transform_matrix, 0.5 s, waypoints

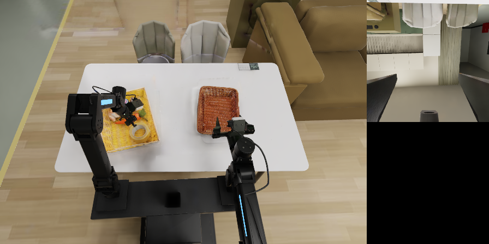R 246 -246 329, 99 6 -10, -6 100 2, 94. L 369 227 146, 18 -8 -98, 81 57 11, 44. Camera -145 -32 1052, 47 -2 -88, -5 -100 0
right matrix: -0.105 -0.055 0.993 0.246 0.012 0.998 0.057 -0.246 -0.994 0.018 -0.104 0.329; gripper: 0.094
left matrix: -0.550 0.814 0.184 0.369 0.817 0.571 -0.082 0.227 -0.171 0.105 -0.980 0.146; gripper: 0.044

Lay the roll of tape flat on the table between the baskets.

right matrix: -0.105 -0.055 0.993 0.246 0.013 0.998 0.057 -0.246 -0.994 0.018 -0.104 0.329
left matrix: -0.482 0.876 0.001 0.376 0.876 0.482 -0.001 0.224 -0.002 0.000 -1.000 0.083; gripper: 0.043
